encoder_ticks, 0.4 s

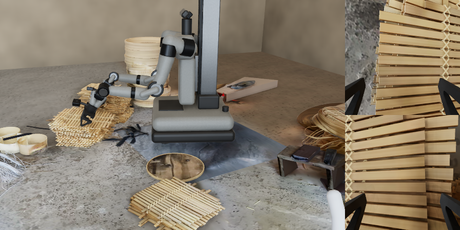R joints -4 -12 5 -90 5 62 -2, 625 -109 152, 57 23 -79, -4 -95 -30, 90. L joints -12 3 5 -87 17 64 -7, 636 170 174, 56 -28 -78, -4 -95 31, 90. Torso joints 11. Base. Camera 199 2119 908, -4 -94 -34, -100 4 0
2007,1908,2109,1022,2104,2759,2027,90,1916,2079,2103,1061,2247,2777,1967,90,11,0,0,2048

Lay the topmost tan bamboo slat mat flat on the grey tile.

2007,1908,2110,1039,2104,2744,2023,89,1916,2079,2103,1061,2247,2777,1967,89,11,0,0,2048
